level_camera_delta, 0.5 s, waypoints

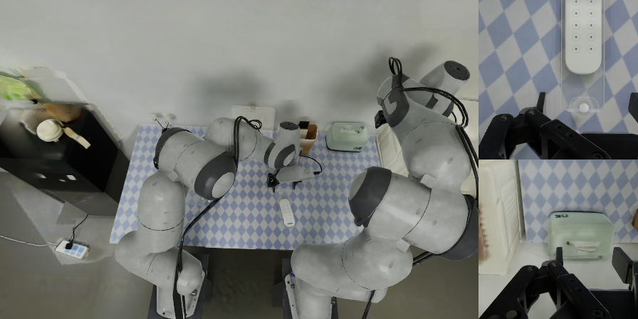R 563 817 597, -1 98 19, -100 -2 5, 57. L 202 1084 442, 6 94 -34, -99 0 -17, 87. Camera 1136, 1 88 48, 100 -1 0

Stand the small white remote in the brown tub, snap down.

R500500500500500500499 L498531498500499501500
